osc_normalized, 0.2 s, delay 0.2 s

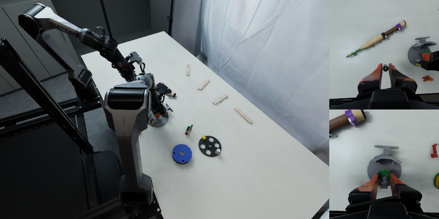R 240 -6 54, 18 0 -98, 8 -100 1, 24. L 218 172 124, 35 -3 -94, -7 -100 1, 13. Camera 14 -423 688, 33 51 -79, 84 -54 1

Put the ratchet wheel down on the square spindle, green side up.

[0.000, -0.004, -0.031, 0.013, 0.003, -0.013, 1.00, 0.000, 0.000, 0.000, 0.000, 0.000, 0.000, 1.00]
